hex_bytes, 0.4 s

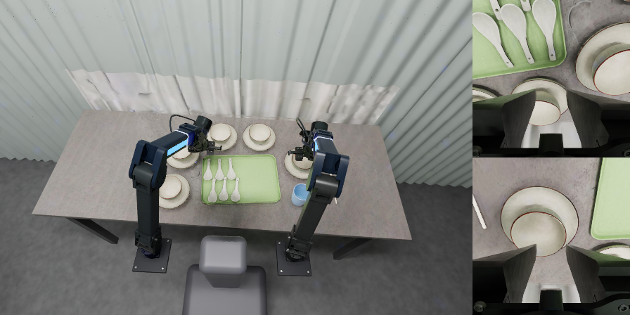R 311 971 587, 1 97 25, -100 0 3, 35. L -137 969 625, 6 95 32, -99 0 16, 35. Camera 1143, 1 85 52, 100 -1 0

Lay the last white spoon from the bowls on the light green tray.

8008008008008008009308047FD6F581E727851934
